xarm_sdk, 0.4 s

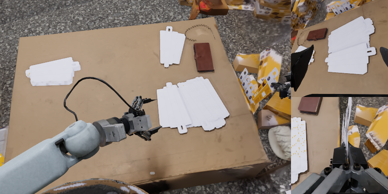R 496 -608 216, 71 3 -71, 4 -100 0, 3. L 428 -137 263, 35 -80 -48, -86 -8 -50, 92. Camera 103 -36 1051, 45 -7 -89, -16 -99 0
right.set_servo_cartesian([496.5, -608.2, 215.9, -179.7, -45.1, 2.1])
right.set_gripper_position(30)
left.set_servo_cartesian([428.4, -136.8, 263.2, -133.7, -46.0, -121.8])
left.set_gripper_position(849)

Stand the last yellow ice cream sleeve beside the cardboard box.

right.set_servo_cartesian([496.2, -613.2, 198.7, -179.9, -45.2, 2.2])
right.set_gripper_position(0)
left.set_servo_cartesian([428.4, -136.8, 263.2, -133.6, -46.1, -121.8])
left.set_gripper_position(850)
